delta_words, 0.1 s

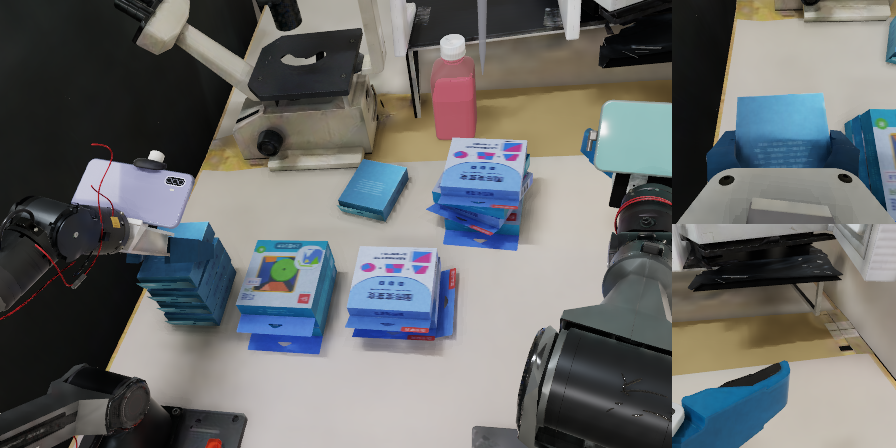R 288 595 588, 39 29 87, 92 -1 -40, 128. L -385 649 570, 10 80 59, 98 1 -18, 84. Camera 761, -16 74 66, 98 21 0

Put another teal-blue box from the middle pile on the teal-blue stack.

R right 0 tipaway 0 L right 1 up 3 away 1 tipaway 1 close 34
